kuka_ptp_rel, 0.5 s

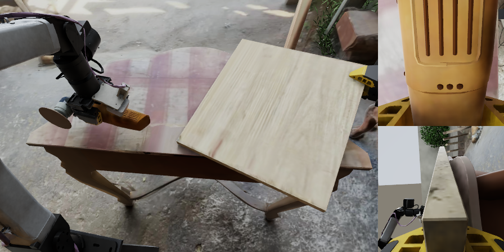R joints -19 155 117 -43 -84 8, 529 -322 52, 35 93 -11, -2 -11 -99, 17. L joints 5 111 81 -66 0 103, 333 336 69, -10 -2 -100, -99 14 9, 51. Camera 55 3 568, 46 16 -87, 17 -98 -9

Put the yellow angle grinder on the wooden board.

R: PTP_REL {A1 -0.01, A2 -0.83, A3 -1.87, A4 3.71, A5 -0.08, A6 2.58}
R: GRIP(2.7)
L: PTP_REL {A1 0.03, A2 0.04, A3 0.16, A4 -0.09, A5 0.23, A6 -0.06}
L: GRIP(9.9)
